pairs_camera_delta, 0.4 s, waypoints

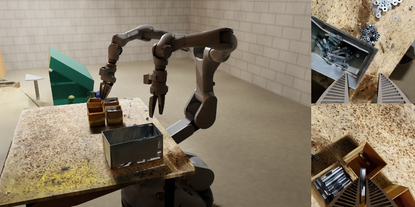R -356 -38 1959, -27 96 12, -89 -29 35, 10. L 3 53 1552, -8 94 32, 64 -20 74, 69. Camera 808, 0 -94 -34

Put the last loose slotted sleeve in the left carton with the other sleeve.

R: position x=-24 y=+19 z=-25 rotation rx=-0.4 ry=-4.9 rz=+0.2 grip=-10 | L: position x=+0 y=+0 z=+0 grip=+2
